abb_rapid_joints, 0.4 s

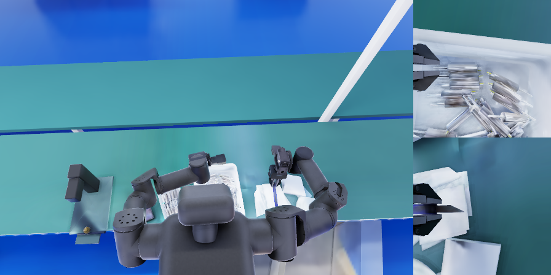R joints -33 -54 41 -74 -154 78 -89, 325 -361 77, -25 3 -97, -7 -100 -1, 16. L joints -49 13 -78 -92 -21 83 -67, 404 7 46, 3 -7 -100, -99 -17 -1, 9. Camera -119 -12 1290, 52 0 -85, -4 -100 -2
T_ROB_R: MoveAbsJ [-33.2,-54.1,40.9,-73.5,-154.1,78.3,-88.6], vmax, fine, tool0;
T_ROB_R: g_MoveTo 15.8;
T_ROB_L: MoveAbsJ [-49.1,13.4,-77.8,-92.5,-21.5,82.7,-67.0], vmax, fine, tool0;
T_ROB_L: g_MoveTo 9.2;

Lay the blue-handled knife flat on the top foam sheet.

T_ROB_R: MoveAbsJ [-36.0,-51.0,43.7,-67.2,-137.5,83.8,-74.3], vmax, fine, tool0;
T_ROB_R: g_MoveTo 0.0;
T_ROB_L: MoveAbsJ [-47.9,13.0,-77.2,-91.0,-21.4,81.5,-66.2], vmax, fine, tool0;
T_ROB_L: g_MoveTo 8.7;
